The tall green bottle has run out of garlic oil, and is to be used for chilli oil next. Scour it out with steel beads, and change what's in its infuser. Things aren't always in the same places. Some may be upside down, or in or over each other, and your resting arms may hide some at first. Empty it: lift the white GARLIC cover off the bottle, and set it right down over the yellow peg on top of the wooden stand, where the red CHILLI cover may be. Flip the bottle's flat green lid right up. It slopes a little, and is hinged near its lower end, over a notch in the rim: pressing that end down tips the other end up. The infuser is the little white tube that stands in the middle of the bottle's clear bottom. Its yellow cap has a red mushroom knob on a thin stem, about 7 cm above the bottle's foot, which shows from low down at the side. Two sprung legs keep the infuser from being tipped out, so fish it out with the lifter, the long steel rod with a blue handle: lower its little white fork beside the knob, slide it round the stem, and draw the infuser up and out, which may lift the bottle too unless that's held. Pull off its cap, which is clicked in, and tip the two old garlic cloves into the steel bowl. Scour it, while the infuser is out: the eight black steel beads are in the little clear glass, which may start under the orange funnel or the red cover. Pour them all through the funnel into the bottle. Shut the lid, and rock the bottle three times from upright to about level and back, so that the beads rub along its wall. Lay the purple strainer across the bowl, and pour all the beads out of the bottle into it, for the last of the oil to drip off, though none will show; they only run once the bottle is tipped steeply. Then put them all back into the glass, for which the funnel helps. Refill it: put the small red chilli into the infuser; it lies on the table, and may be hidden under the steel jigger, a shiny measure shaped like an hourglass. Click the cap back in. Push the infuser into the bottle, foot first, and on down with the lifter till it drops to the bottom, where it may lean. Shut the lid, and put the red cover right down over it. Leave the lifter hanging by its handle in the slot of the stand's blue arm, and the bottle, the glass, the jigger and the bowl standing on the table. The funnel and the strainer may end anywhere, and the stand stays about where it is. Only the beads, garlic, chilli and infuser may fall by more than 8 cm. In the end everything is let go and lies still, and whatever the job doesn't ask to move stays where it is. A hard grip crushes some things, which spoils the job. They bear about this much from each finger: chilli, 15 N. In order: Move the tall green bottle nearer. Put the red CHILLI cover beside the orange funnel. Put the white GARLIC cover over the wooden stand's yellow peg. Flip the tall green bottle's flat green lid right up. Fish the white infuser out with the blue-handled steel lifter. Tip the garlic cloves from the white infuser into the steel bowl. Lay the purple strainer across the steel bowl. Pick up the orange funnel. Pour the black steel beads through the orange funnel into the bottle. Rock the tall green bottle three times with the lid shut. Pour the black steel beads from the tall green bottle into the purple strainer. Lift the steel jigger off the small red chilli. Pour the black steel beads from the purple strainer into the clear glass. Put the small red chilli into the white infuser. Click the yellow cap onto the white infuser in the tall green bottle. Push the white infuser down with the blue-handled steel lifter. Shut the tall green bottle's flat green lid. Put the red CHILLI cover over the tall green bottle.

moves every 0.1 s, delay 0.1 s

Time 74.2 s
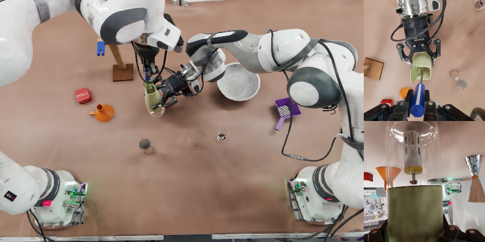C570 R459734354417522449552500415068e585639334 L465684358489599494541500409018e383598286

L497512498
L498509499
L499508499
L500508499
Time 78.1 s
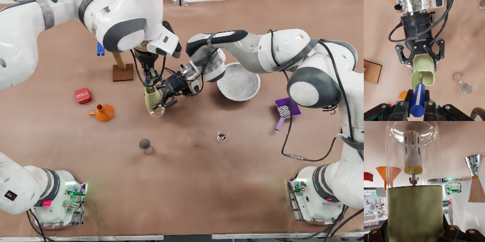C570 R459734354417522449552500415068e585639334 L465690360490599495541500409018e383598287

L504500502502500496490
L503500501502500496490
L503500501502500496490
L503500501502499496490
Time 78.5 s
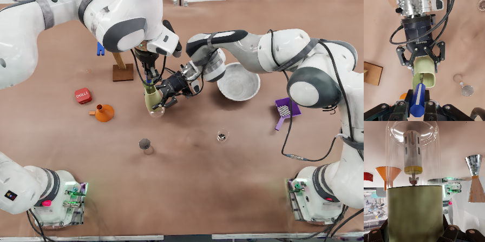C570 R459734354417522449552500415068e585639334 L465690360491599496540500408018e383598287

L503500500502499496490
L501501499501499497490
L499501498
L498500497
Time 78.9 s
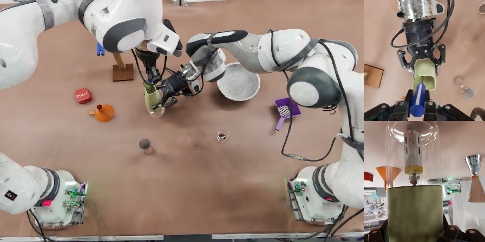C570 R459734354417522449552500415068e585639334 L467690361493600497540500409018e383598287

L498499497
L498499497
L498499497
L499500498
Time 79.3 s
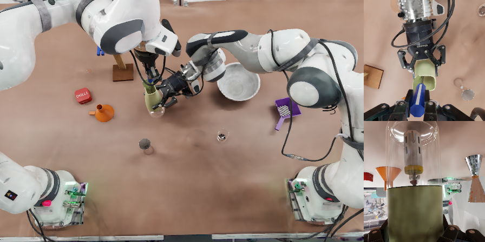C570 R459734354417522449552500415068e585639334 L466690361494600498541500409018e382597286

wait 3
L500493498
L499485498
L499476497500500500490
L498469497
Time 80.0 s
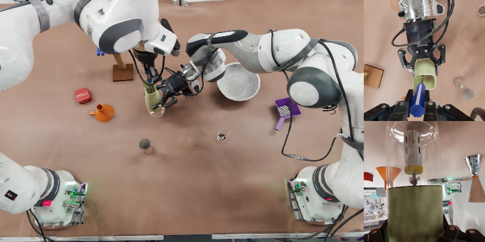C570 R459734354417522449552500415068e585639334 L466688360495600498541500409018e381597284

L499461495500500499490
L499457493
L500454492500500498490
L500454492
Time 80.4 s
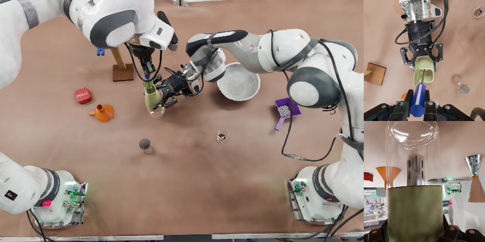C570 R459734354417522449552500415068e585639334 L465678359496600499541501409018e379596281

L500454492
L500455493500500499490
L501456495
L502456496
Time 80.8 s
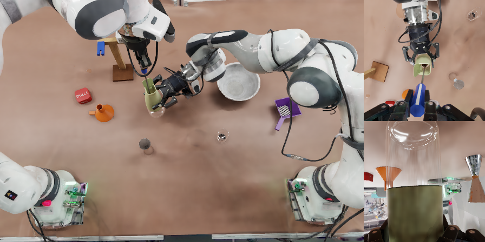C570 R459734354417522449552500415068e585639334 L464666357498600501541501409018e377595278

L502455498
L502455499
L503455500
L503456501
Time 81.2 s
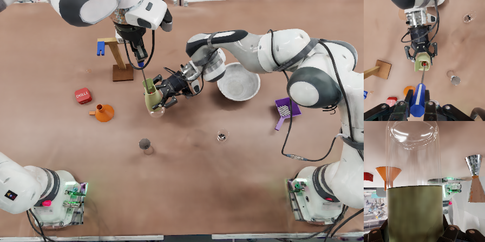C570 R459734354417522449552500415068e585639334 L463654356498600501541501409018e376595277

L503456502498500499490
L504457503
L505457503
L505458504
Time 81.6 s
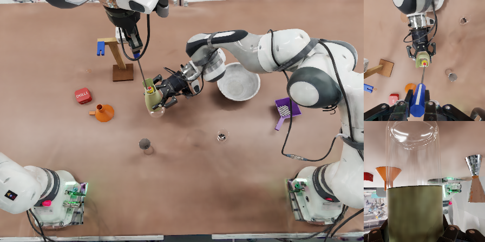C570 R459734354417522449552500415068e585639334 L462641355500600501541501409018e377595277

L506459505
L507460506
L508461507
L508461507
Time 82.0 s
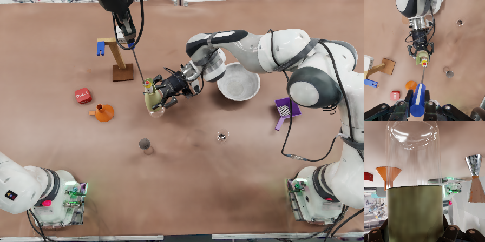C570 R459734354417522449552500415068e585639334 L461629354501600501541500409018e378596280

L509473508
L510485509
L509495509
L507500508
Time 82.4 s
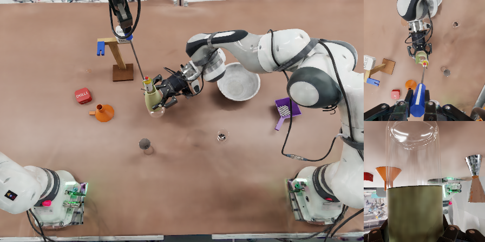C570 R459734354417522449552500415068e585639334 L462622354502600499540499408018e381597283

L506501507501499503490
L505500506501498503490
L504499506501498502490
L504497505
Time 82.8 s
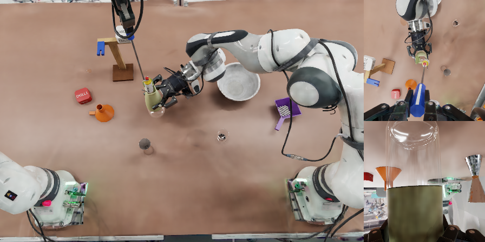C570 R459734354417522449552500415068e585639334 L463623355500600499539499408018e382597285

L502496504
L501496502
L499497500
L499498499
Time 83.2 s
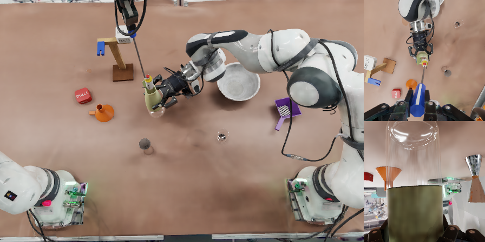C570 R459734354417522449552500415068e585639334 L464622356500600499541499409018e384598287

hold
L499501499
hold
hold
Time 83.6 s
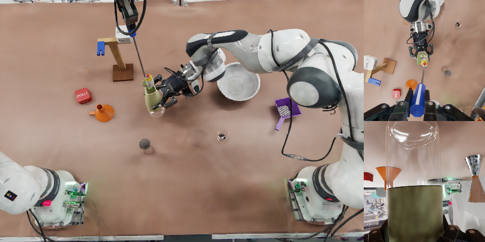C570 R459734354417522449552500415068e585639334 L464622356500600499541499409018e384598287

hold
hold
hold
hold
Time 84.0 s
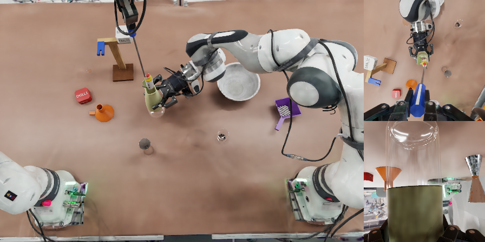C570 R459734354417522449552500415068e585639334 L464622356500600499541499409018e384598287

hold
hold
hold
hold
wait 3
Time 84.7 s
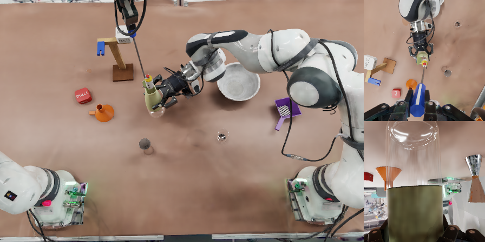C570 R459734354417522449552500415068e585639334 L464622356499600499541499409018e384598287

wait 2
R501501499500500499517
R501501499500500499517
R501501499500500499517
R500500500500500500512
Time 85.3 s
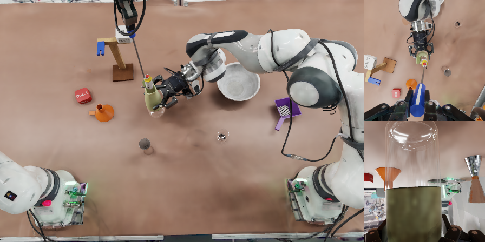C570 R459736353417523449552499415085e585639334 L463622356499600499541500409018e383598287

R497494503
R496491505
R496491505
R496491505
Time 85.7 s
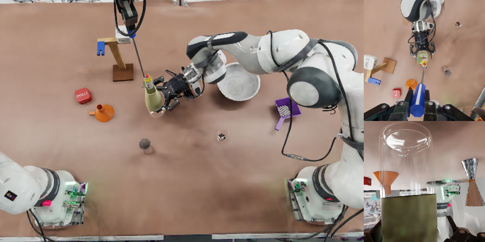C570 R460736353417523449552499415085e585639334 L464622356500600499541500409018e383598287

R496492505
R497495503
R498497501
R512496507
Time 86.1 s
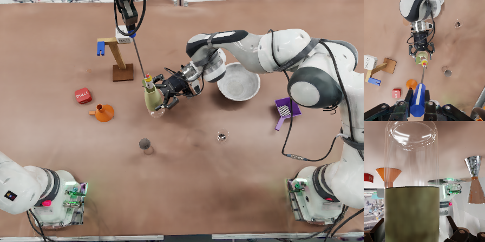C570 R459734354417523449552501415085e585639334 L464622356500600500541500409018e383598287

R525494514
R537491521
R535492518
R539491517
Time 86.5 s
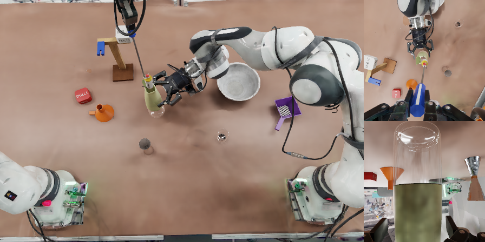C570 R464732360416521450552501414085e588638335 L464622356500600500541500409018e383598287

R541490514
R544489515
R536491510
R532474508499500497500
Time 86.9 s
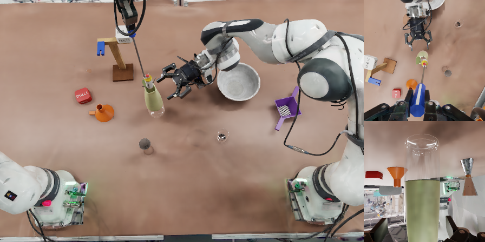C570 R474729367416521450552501414085e593634336 L464622356500600500541500409018e383598287

R528457504500500495500
R521439498500500493493
R515427494501501491493
R510422489501502490489
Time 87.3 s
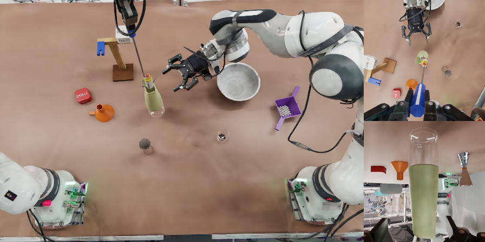C570 R478715370417524450552502414078e598625332 L464622356500600500541500409018e383598287

R508423486502503489495
R504428482503505486488
R501432481504506484492
R498450477506508480487
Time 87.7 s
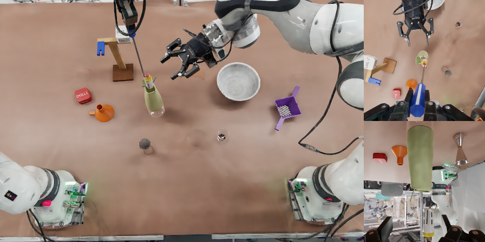C570 R478690367418533453550501414066e603612319 L464622356500600500541500409018e383598287

R495466475507509478494
R494491478505508481494
R494508483503507487500
R496519491501505491500
